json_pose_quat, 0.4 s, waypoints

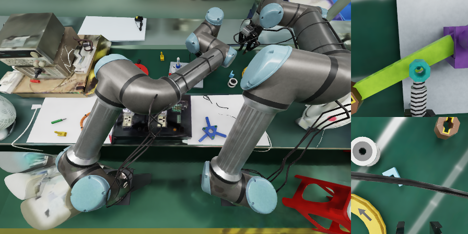R 769 -411 153, 0 0 -100, 81 58 0, 30. L 751 -175 94, 21 -4 -98, 16 99 0, 16. Camera 76 1 753, 38 0 -93, 1 -100 0
{"right": {"position": [0.769, -0.411, 0.153], "rotation": [0.001, -0.457, -0.890, 0.000], "gripper": 0.030}, "left": {"position": [0.751, -0.175, 0.094], "rotation": [0.106, 0.077, 0.991, -0.010], "gripper": 0.016}}

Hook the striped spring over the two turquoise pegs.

{"right": {"rotation": [0.001, -0.457, -0.889, 0.000], "gripper": 0.029}, "left": {"position": [0.751, -0.175, 0.088], "rotation": [0.105, 0.077, 0.991, -0.010], "gripper": 0.000}}
